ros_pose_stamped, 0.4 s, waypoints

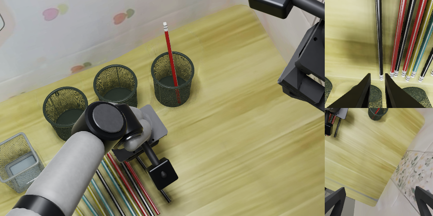R 397 -150 412, 31 1 -95, 62 -76 20, 89. L 499 61 56, 15 2 -99, -25 97 -1, 18. Camera 189 111 872, 40 -14 -90, -33 -94 0
right_pose: {position: {x: 0.3970, y: -0.1497, z: 0.4123}, orientation: {x: 0.927, y: 0.341, z: 0.150, w: 0.051}}
right_gripper: {position: 0.0892}
left_pose: {position: {x: 0.4987, y: 0.0608, z: 0.0563}, orientation: {x: -0.125, y: 0.989, z: 0.002, w: 0.076}}
left_gripper: {position: 0.0181}

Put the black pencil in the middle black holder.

right_pose: {position: {x: 0.3960, y: -0.1517, z: 0.4103}, orientation: {x: 0.927, y: 0.341, z: 0.150, w: 0.051}}
right_gripper: {position: 0.0898}
left_pose: {position: {x: 0.4933, y: 0.0620, z: 0.0125}, orientation: {x: -0.143, y: 0.989, z: 0.004, w: 0.033}}
left_gripper: {position: 0.0191}
